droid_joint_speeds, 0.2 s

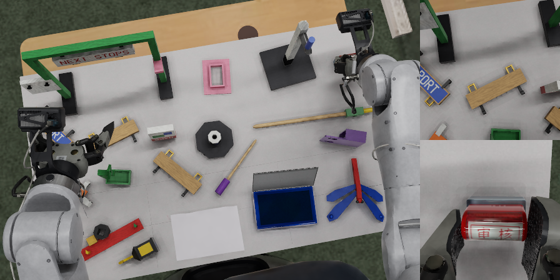R joints -59 -74 90 -65 -75 -6 59, 548 -349 41, 50 2 -87, 0 -100 -3, 42. L joints 90 -85 -93 -128 77 -6 -64, 453 233 259, 80 -14 -58, -15 -99 3, 121. Camera 225 27 1186, 17 -3 -99, -17 -98 0

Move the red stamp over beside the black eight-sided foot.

[-0.01, 0.01, 0.02, -0.16, 0.02, 0.02, 0.15, 0.84, 0.00, 0.00, 0.00, 0.00, 0.00, 0.00, 0.00, 0.00]
